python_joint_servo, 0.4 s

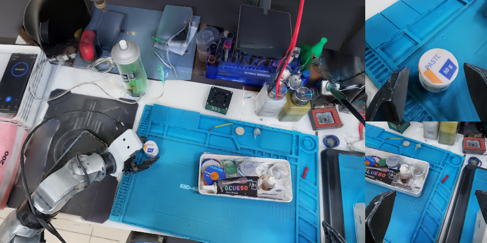R joints 37 -62 -98 -36 65 83 57, 162 -281 176, 75 30 -59, 37 -93 -1, 82. L joints -8 62 5 -42 -57 56 -18, 262 109 28, 55 -62 -56, -74 -67 0, 53. Camera 110 -2 620, 38 7 -92, 17 -98 0
right.servo_j([0.649, -1.081, -1.707, -0.633, 1.142, 1.451, 0.994])
right.gripper.move(0.082)
left.servo_j([-0.146, 1.076, 0.081, -0.728, -0.997, 0.986, -0.306])
left.gripper.move(0.053)

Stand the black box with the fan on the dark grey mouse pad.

left.servo_j([-0.170, 1.082, 0.116, -0.741, -1.057, 1.038, -0.277])
left.gripper.move(0.054)
